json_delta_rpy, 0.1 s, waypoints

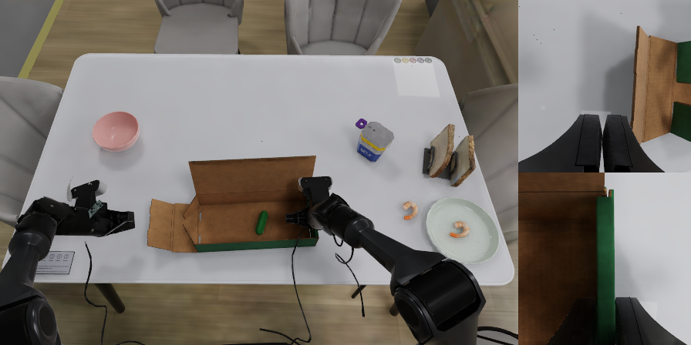R 343 -152 40, 34 1 -94, 5 -100 0, 8. L 310 298 94, 29 -38 -88, 3 -91 40, 0. Camera -3 -5 896, 49 -1 -87, -1 -100 1

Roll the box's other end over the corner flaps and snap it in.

{"right": {"position": {"x": -1.1, "y": 2.5, "z": 1.5}, "rotation": {"roll": 0.5, "pitch": -0.4, "yaw": -0.2}, "grip": 0.00}, "left": {"position": {"x": 4.8, "y": -5.3, "z": -10.5}, "rotation": {"roll": -0.3, "pitch": -0.3, "yaw": 0.4}}}
